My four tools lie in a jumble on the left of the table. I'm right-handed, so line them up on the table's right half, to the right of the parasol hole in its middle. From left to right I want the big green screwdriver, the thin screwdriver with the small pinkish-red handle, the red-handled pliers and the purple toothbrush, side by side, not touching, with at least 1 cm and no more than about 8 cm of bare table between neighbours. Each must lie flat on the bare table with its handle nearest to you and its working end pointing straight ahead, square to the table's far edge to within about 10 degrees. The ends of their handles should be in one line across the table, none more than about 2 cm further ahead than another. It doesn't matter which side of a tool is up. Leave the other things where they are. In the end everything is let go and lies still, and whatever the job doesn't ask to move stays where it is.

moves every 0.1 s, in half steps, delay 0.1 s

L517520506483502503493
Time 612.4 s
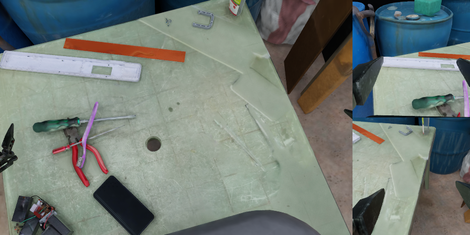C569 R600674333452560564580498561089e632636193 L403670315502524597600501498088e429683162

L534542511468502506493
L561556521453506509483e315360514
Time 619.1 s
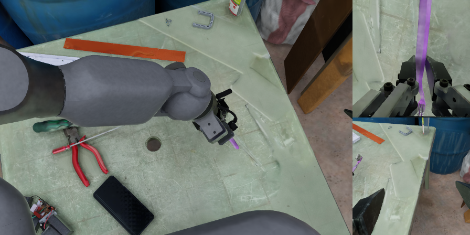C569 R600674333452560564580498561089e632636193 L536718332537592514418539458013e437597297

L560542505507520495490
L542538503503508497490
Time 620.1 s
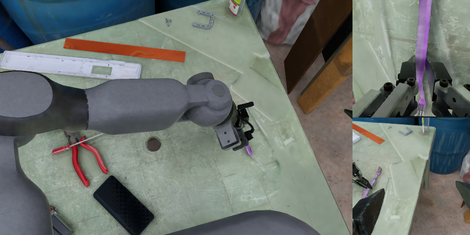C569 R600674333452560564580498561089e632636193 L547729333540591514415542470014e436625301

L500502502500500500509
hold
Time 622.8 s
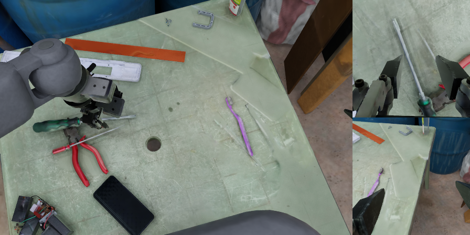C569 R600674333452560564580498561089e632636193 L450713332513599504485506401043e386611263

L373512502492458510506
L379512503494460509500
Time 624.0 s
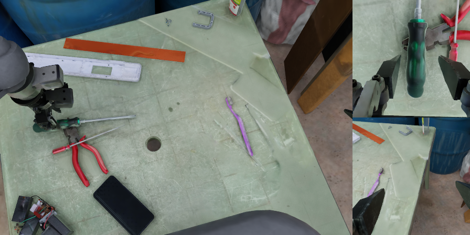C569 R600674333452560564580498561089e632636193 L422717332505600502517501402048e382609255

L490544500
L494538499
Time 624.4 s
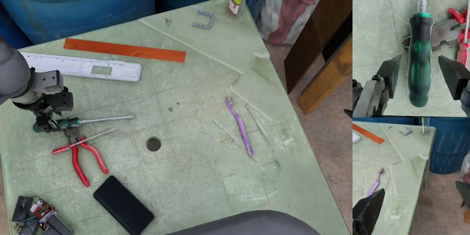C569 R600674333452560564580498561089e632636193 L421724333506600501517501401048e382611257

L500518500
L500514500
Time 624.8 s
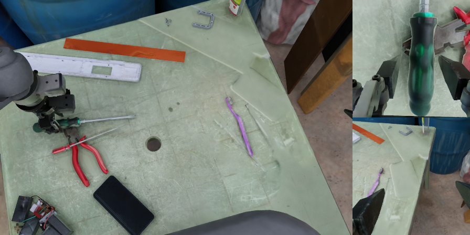C569 R600674333452560564580498561089e632636193 L420727333505600501516500401039e383611258

L502502500500500500461
L500502500500500500469
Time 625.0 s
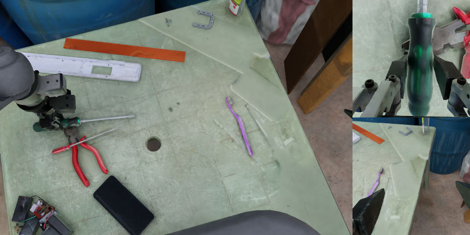C569 R600674333452560564580498561089e632636193 L421727333505600501516500401032e383611258

L500502500500500500469
L500502498500500500469
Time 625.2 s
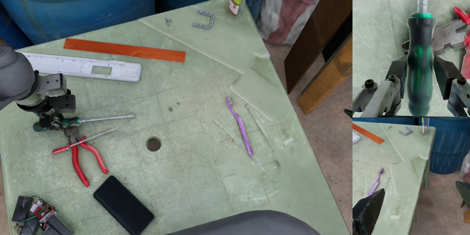C569 R600674333452560564580498561089e632636193 L421727333505600501516500401032e383611258

L500492498
L500484500
L500468500
L500454502
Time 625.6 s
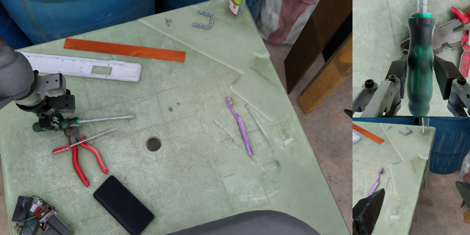C569 R600674333452560564580498561089e632636193 L420725332505600500516500401032e383610258

L501446504e502462492
L503446505e504460493
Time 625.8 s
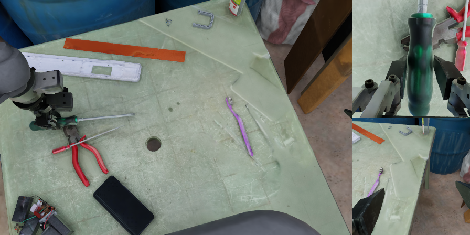C569 R600674333452560564580498561089e632636193 L420720332505600501516500401032e383607257

L501458504
L502470502
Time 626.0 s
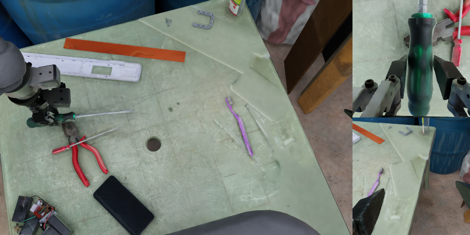C569 R600674333452560564580498561089e632636193 L420715333505600501516500401032e383604256

L502484500
L502492500
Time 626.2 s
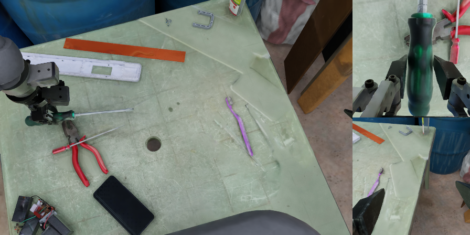C569 R600674333452560564580498561089e632636193 L420714333505600501516500401032e383604256

hold
hold
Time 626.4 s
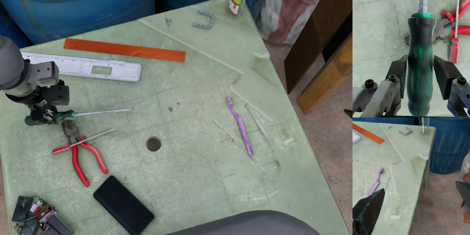C569 R600674333452560564580498561089e632636193 L421714333505600501516500401032e383603256

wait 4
L526496495500484498490
L552494488501468496490
L584492481501452496490
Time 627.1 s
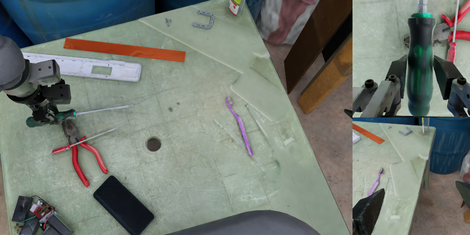C569 R600674333452560564580498561089e632636193 L425713332506600502528500404032e384602256

L601492474501442496490e585354551
L596490469500432502490e615336557
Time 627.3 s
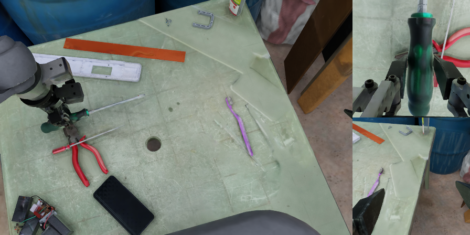C569 R600674333452560564580498561089e632636193 L437712331511599503542499409032e388595259

L595492465498420502490e622354552
L603496458496412501490e605394545
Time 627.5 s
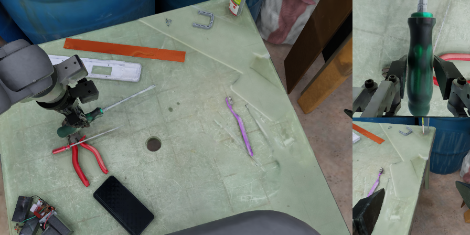C569 R600674333452560564580498561089e632636193 L445711329512599505558497419032e396585263

L612498454496406501490e597420543
L623504450494402499490e601434546
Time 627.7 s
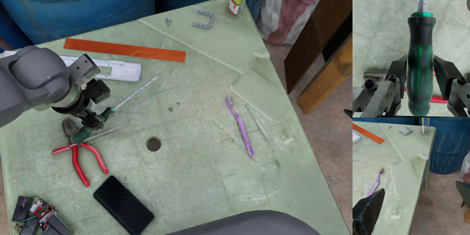C569 R600674333452560564580498561089e632636193 L454710328513599508574496433032e403578267

L628510445493400496490e596452549
L631522442491400496490e580482556
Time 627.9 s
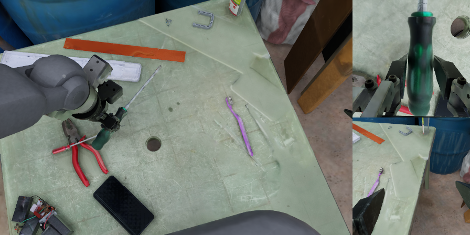C569 R600674333452560564580498561089e632636193 L465711326514598511588493453032e409575270

L631528440489402494490e472612555
L631536440490408492490e397764552
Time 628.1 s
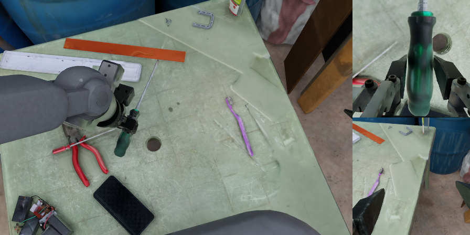C569 R600674333452560564580498561089e632636193 L475712324512598515597492479032e409580274

L636540435487414485490e408816550
L622544444487426483490e462764543
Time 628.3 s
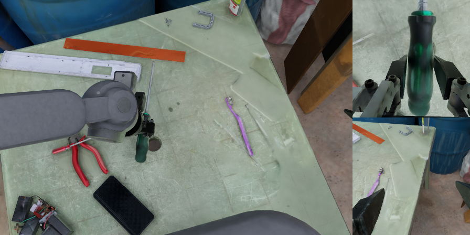C569 R600674333452560564580498561089e632636193 L485716321510598518599490504032e403601279

L604550454487444483490e511684535
L566548479494472489490
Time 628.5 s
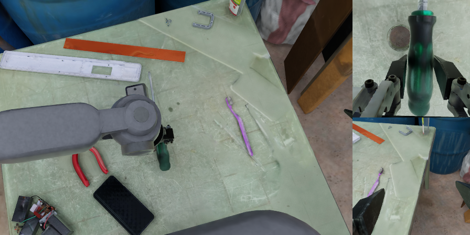C569 R600674333452560564580498561089e632636193 L495721315512598515595484526032e402620283

L533542501499488496490
L511534504500494500490e509548504
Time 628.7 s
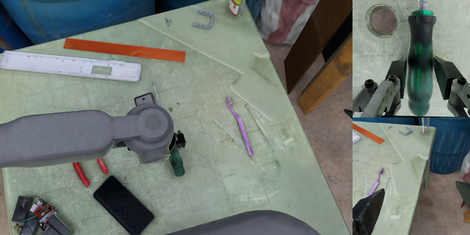C569 R600674333452560564580498561089e632636193 L499725315513598515594482531032e404627284

L507530504e504544499
L506522499
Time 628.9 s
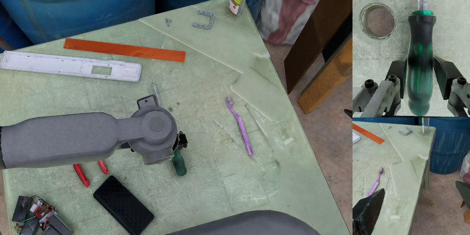C569 R600674333452560564580498561089e632636193 L500728315513598515593483531032e405631284

L505516503
L503510503
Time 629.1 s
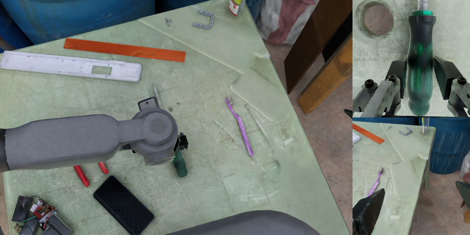C569 R600674333452560564580498561089e632636193 L500729315513598515593483531032e405633285

L500506502
L500502502500498500514
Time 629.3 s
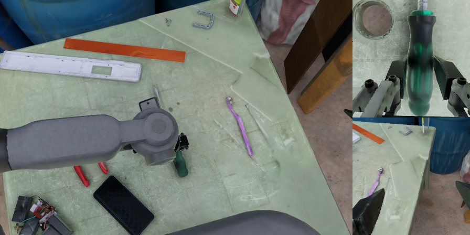C569 R600674333452560564580498561089e632636193 L500729315513598515593483531032e405633285

L500502502500498500511
L500502502500498500509
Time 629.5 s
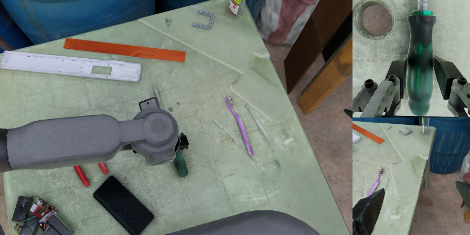C569 R600674333452560564580498561089e632636193 L500729315513598515593483532039e405633285

hold
hold
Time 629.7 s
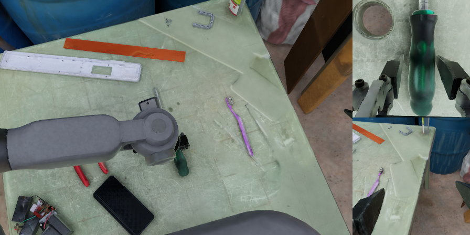C569 R600674333452560564580498561089e632636193 L500730316513598515593483532041e405633285

hold
hold
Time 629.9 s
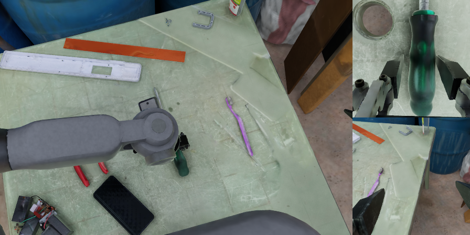C569 R600674333452560564580498561089e632636193 L500730316513598515593483532041e405633285

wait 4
L493470496500502500500
L484440490500506500500
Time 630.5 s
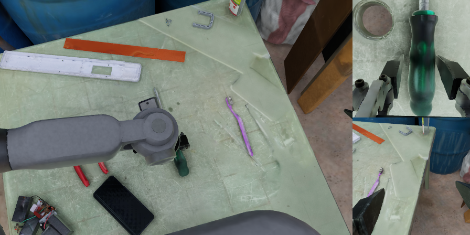C569 R600674333452560564580498561089e632636193 L499727315513598515593483532041e404631284

L446422493504526499500
L412424492507544497500
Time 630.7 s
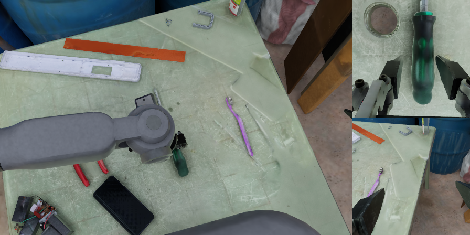C569 R600674333452560564580498561089e632636193 L496721314515598514595482524041e399627279

L382442496510556500500
L376460498513564499500
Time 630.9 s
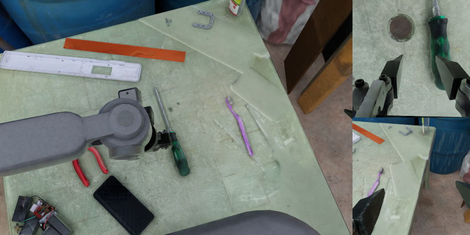C569 R600674333452560564580498561089e632636193 L484714314518597515598481503041e389622269

L368478495512566501495e424452367
L364488494514564501495
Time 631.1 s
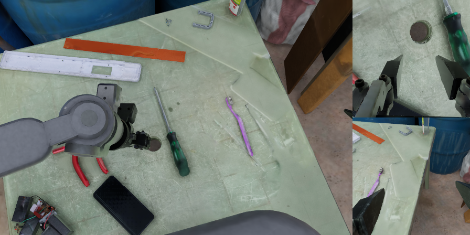C569 R600674333452560564580498561089e632636193 L471712315522596515596481477041e382616257

L363496491514564501494
L336502492516572503500e508346414
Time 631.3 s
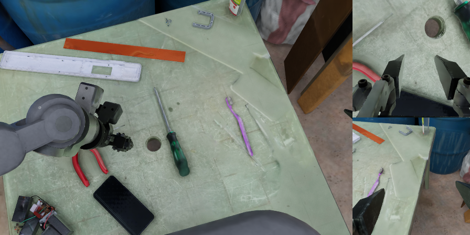C569 R600674333452560564580498561089e632636193 L465711316527595517590482461037e381605250

L307510484517580506500e495406399
L294516477517586506500e488444401
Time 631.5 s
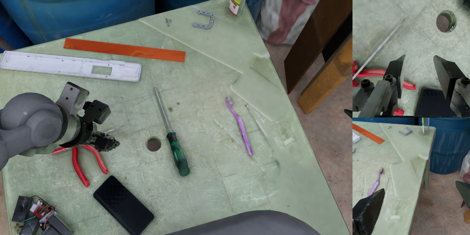C569 R600674333452560564580498561089e632636193 L455711318530594518581485443035e381596245

L290524468519590506495e486472413
L289532464519590506495e483496427
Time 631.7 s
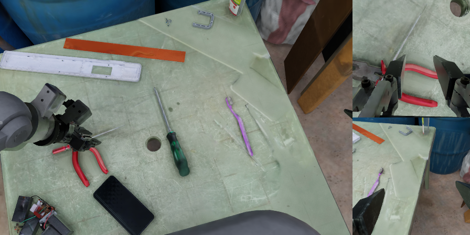C569 R600674333452560564580498561089e632636193 L442712318534592519565491425034e380593238

L318532462515574507500e484510448
L355528471511550506500e488516469
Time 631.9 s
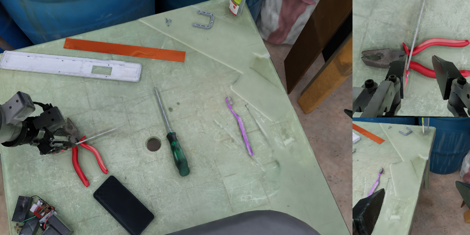C569 R600674333452560564580498561089e632636193 L424715315537592514540498408031e378593233

L430512491505518503500
L481502502
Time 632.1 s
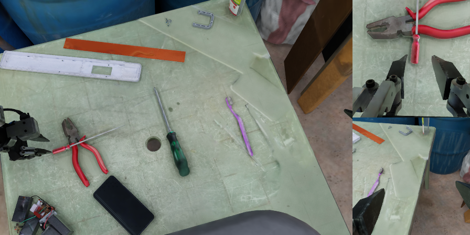C569 R600674333452560564580498561089e632636193 L416716314537592514533501406031e378594231

hold
hold
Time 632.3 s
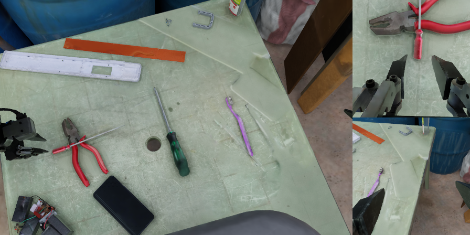C569 R600674333452560564580498561089e632636193 L416716314537592514533501406031e378594231

L508520502
L518540504
L522548501
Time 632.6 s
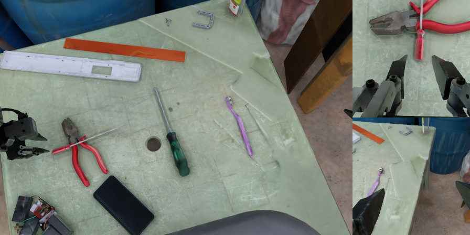C569 R600674333452560564580498561089e632636193 L417720315536592514533501406031e378595233

L520544502
L514534503
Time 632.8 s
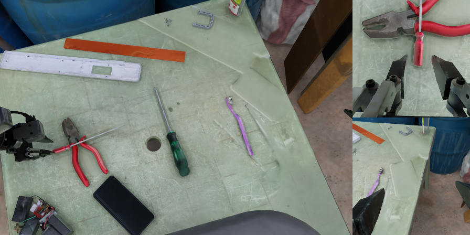C569 R600674333452560564580498561089e632636193 L419724315536592514533501406031e378596237

L512528502
L510520502
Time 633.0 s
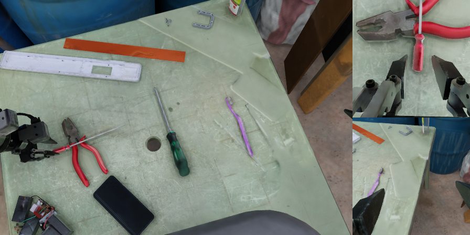C569 R600674333452560564580498561089e632636193 L420727315537592513533501406031e378597239

L508518502
L505514503
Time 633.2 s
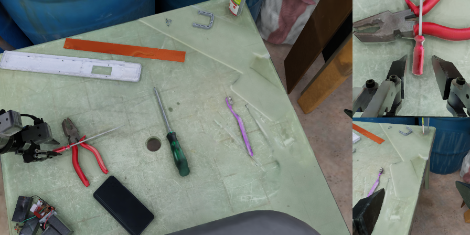C569 R600674333452560564580498561089e632636193 L421729315537592513533501406031e379598240

L506512501
L504506501498500498469
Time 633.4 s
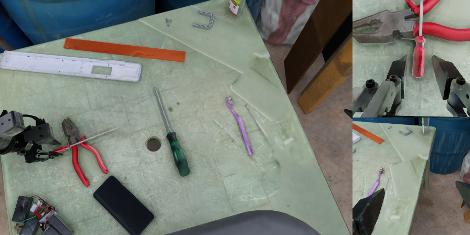C569 R600674333452560564580498561089e632636193 L421730315537592513533500406026e379599241

L502502500498500498469
L500500502500500500478
